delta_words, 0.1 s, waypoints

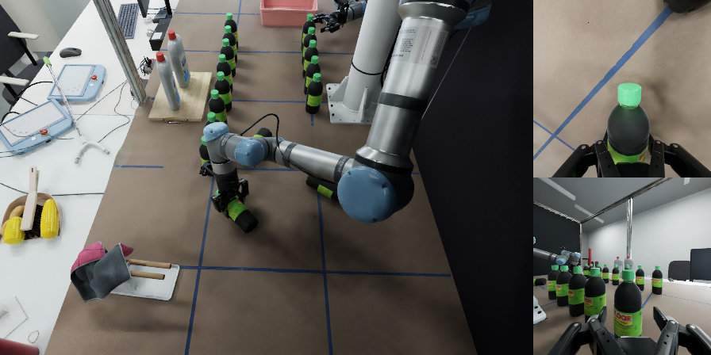R 250 875 1587, -86 4 -50, -50 0 86, 88. L -116 969 551, 12 93 -35, 73 15 67, 66. Camera 993, 0 81 58, 100 0 0

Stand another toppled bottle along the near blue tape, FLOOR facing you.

R right 0 tipaway 0 open 1 L right 8 up 9 away 8 tipaway 2 cw 4 tipleft 2 close 39
